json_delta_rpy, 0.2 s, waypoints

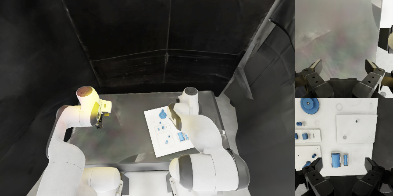R 365 -291 178, -6 -6 -100, 18 -98 5, 85. L 331 248 311, 1 2 -100, -100 3 -1, 85. Camera -85 -27 1222, 52 -1 -85, -5 -100 -2

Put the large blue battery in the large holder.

{"right": {"position": {"x": 11.5, "y": 10.8, "z": 32.5}, "rotation": {"roll": 3.2, "pitch": -2.3, "yaw": 0.9}}}
